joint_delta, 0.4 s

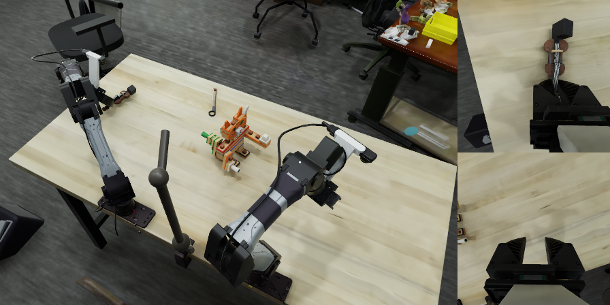R joints -17 57 69 -72 1 2, 222 -321 216, 48 -17 -86, -34 -94 -1, 45. L joints 56 142 126 -66 33 64, 369 615 30, 51 -21 -84, -21 -97 12, 11. Camera -382 -345 1064, 56 29 -78, 47 -88 0

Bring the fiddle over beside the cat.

R500500500500500500501 L448349477491518432489
